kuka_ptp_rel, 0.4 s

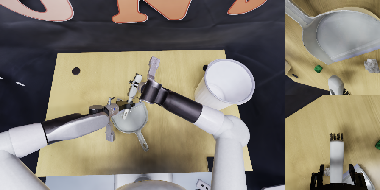R joints 74 21 -73 -87 140 3 -75, 537 19 193, 50 20 -84, -28 -88 -38, 56. L joints -103 45 126 -110 47 -7 -25, 457 69 139, 45 -45 -77, 32 89 -33, 19. Camera 187 4 982, 35 -1 -94, -3 -100 0

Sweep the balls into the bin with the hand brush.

R: PTP_REL {A1 0.01, A2 0.02, A3 -0.02, A4 0.00, A5 0.03, A6 0.05, A7 0.06}
R: GRIP(57.4)
L: PTP_REL {A1 1.23, A2 0.13, A3 -0.09, A4 6.72, A5 6.57, A6 -4.46, A7 11.22}
L: GRIP(0.4)
